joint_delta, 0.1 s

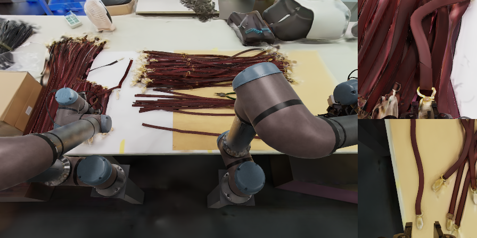R joints 18 -94 111 -106 -90 26, 263 -687 217, 0 0 -100, 99 -13 0, 30. L joints 90 -102 151 -152 -87 -195, 321 463 51, 21 7 -98, 29 -96 0, 18. Camera -176 -42 970, 49 3 -87, 5 -100 0

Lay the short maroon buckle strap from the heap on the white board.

R500500500500500500501 L505436423639499505482
